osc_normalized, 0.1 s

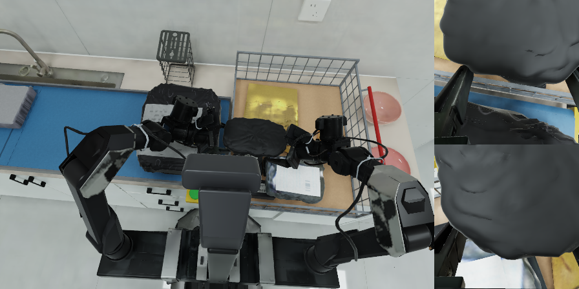R 281 -159 209, 29 76 -58, 94 -35 0, 76. L 305 -2 213, 16 -84 -52, -98 -18 0, 77. Camera -41 2 936, 41 3 -91, 6 -100 0

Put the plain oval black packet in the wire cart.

[-0.077, -0.127, -0.011, 0.000, 0.000, 0.000, -0.43, -0.079, -0.124, -0.012, 0.005, 0.010, -0.003, -0.47]
